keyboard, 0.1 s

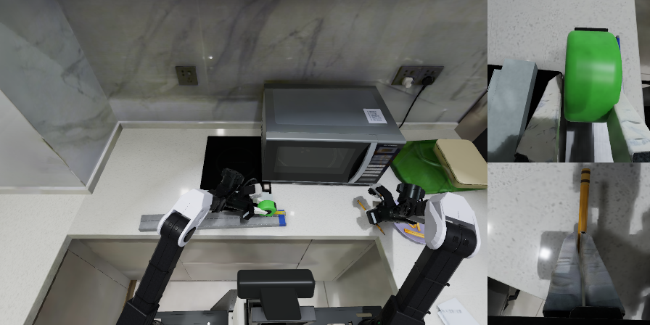R 482 847 456, -20 84 51, 93 0 37, 6. L 75 820 458, 86 51 3, 4 -1 -100, 34. Camera 885, 0 77 64, 100 0 0

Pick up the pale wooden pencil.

R> a10 r2 w1 q2 x6 L> x34
